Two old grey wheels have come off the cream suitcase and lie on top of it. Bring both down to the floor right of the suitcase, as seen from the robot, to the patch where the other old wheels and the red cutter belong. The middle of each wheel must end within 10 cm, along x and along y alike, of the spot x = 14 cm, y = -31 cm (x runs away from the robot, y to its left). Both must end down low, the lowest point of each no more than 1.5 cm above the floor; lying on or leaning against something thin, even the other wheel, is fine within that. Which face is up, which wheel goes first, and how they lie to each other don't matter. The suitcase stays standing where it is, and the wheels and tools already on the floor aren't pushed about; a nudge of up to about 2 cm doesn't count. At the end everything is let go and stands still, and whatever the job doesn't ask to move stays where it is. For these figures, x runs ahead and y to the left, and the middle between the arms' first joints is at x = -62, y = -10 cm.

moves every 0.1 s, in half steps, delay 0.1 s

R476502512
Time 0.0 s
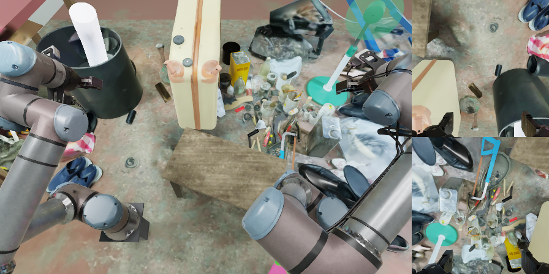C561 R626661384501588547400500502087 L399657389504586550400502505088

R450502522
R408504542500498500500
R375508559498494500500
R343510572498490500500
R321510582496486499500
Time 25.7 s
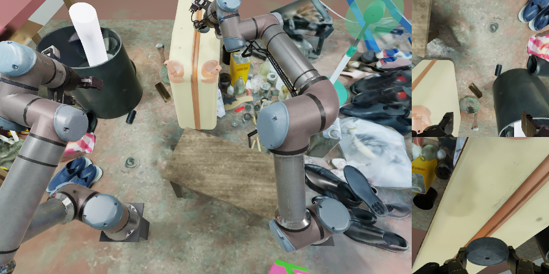C561 R502671489470575560411500455055 L399657389504586550400502505088

R725494476500504500490
R723512475500506500490
R721530475500508500490
R702570476500508500490
R684606477500508500490
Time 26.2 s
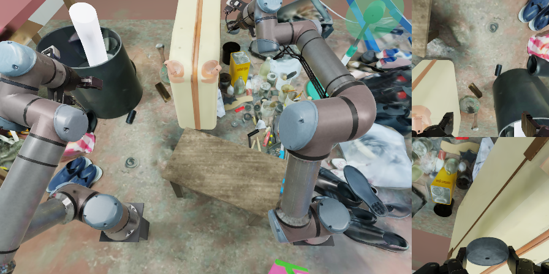C561 R535672486472575560410500457055 L399657389504586550400502505088

R641646478500508500490
R604678480500510500490
R561700484500510500490
R531714487500510500490
R508726491500510500490
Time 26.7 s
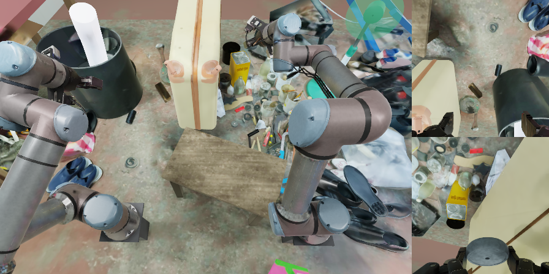C561 R555693483474574562408500461055 L399657389504586550400502505088

R495730493500510500490
R485730492500508500490
R481732491500508500490
R479732491500506500490
R479732491
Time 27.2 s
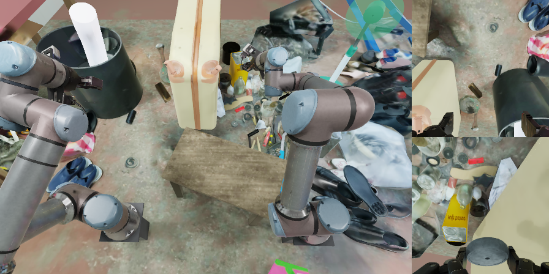C561 R555727482477574563406500466055 L399657389504586550400502505088

R479732491
R479732491
R479732491
R479732491
R477734490
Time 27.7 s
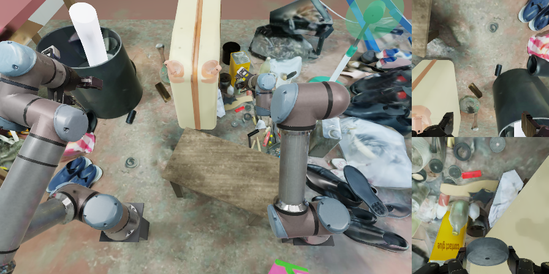C561 R552761481478574563406500467055 L399657389504586550400502505088

R477732492
R479730493
R479730493
R481720493
R483710493
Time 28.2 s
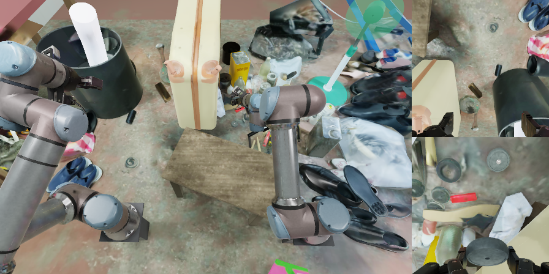C561 R549795480478574563406500467055 L399657389504586550400502505088

R487690494
R491674494
R495648495
R497628495
R498600498
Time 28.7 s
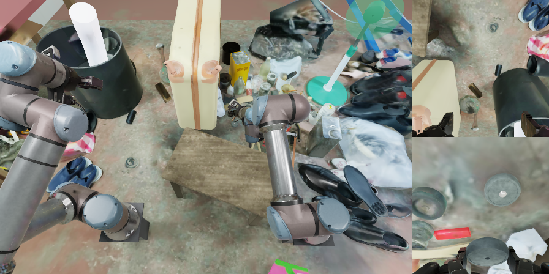C561 R547822479478574563406500467055 L399657389504586550400502505088

R498580498
R498554498
R498536498
R498522498
R500512498
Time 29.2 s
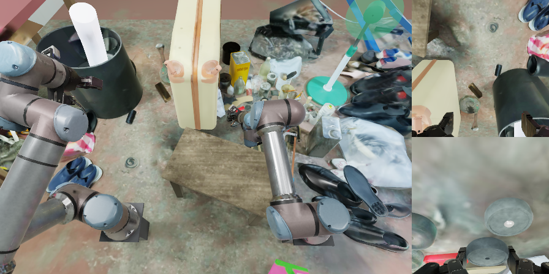C561 R547833479478574563406500467055 L399657389504586550400502505088

R500508498
R500506498
R500506498
R500506498
R500504500
hold
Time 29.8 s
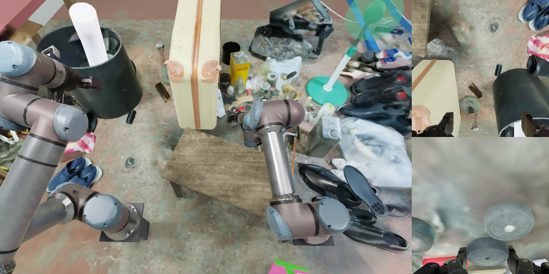C561 R547834479478574563406500467055 L399657389504586550400502505088

hold
hold
hold
R500498500500502500518
R500498500500502500518
R498496500500502500518
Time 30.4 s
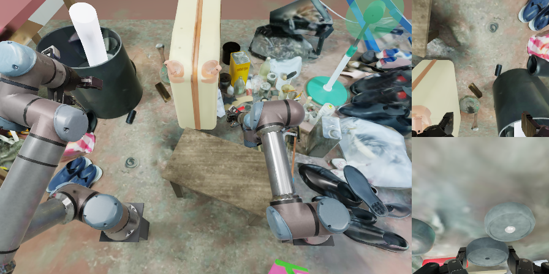C561 R547834479478574563406500467055 L399657389504586550400502505088

R498496500500502500518
R498476500500500500517
R500458500
R502422500
R506392501
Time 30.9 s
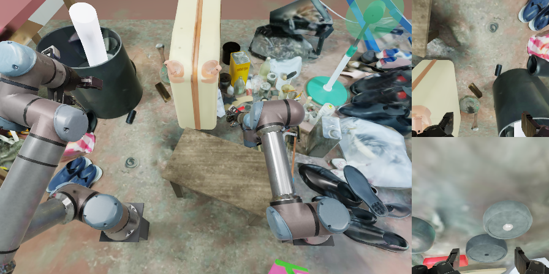C561 R547832479479575563405500468073 L399657389504586550400502505088

R512372500500500500509
R518360501500500500509
R522366500500500500514
R526374500500500500514
R524394500500500500510
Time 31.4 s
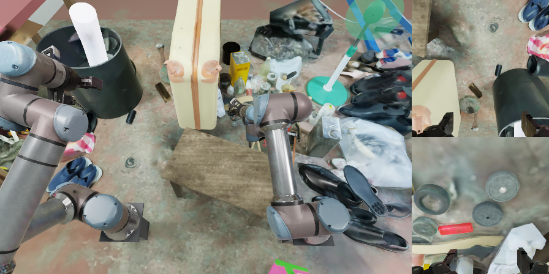C561 R548815479479575563405500468080 L399657389504586550400502505088

R522410500500500500507
R516436499
R512458500
R508474499
R504484501
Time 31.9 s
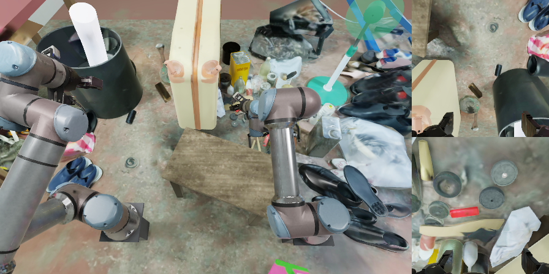C561 R551803479479575563405500468087 L399657389504586550400502505088

R502490500
R502494500
R502494500
R502496500
R500496500
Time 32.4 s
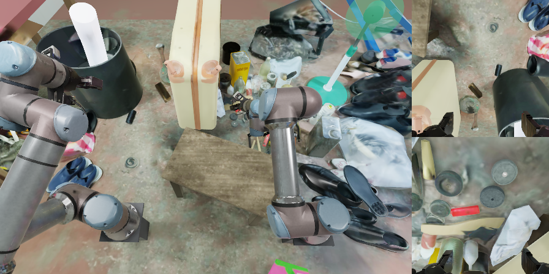C561 R552802479479575563405500468087 L399657389504586550400502505088

hold
hold
hold
hold
hold
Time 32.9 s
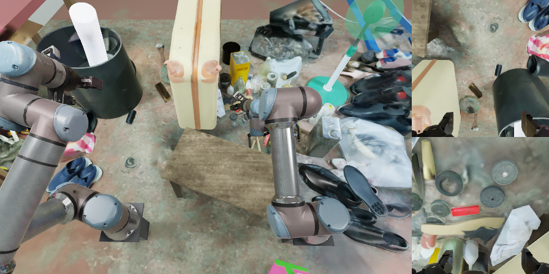C561 R552802479479575563405500468087 L399657389504586550400502505088

hold
hold
hold
hold
hold
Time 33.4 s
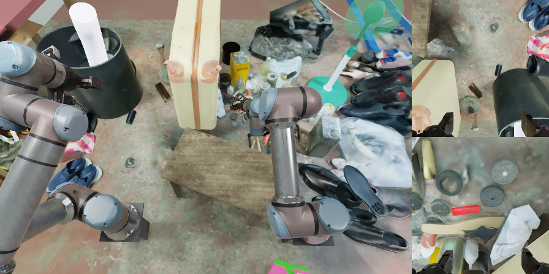C561 R552802479479575563405500468087 L399657389504586550400502505088

done
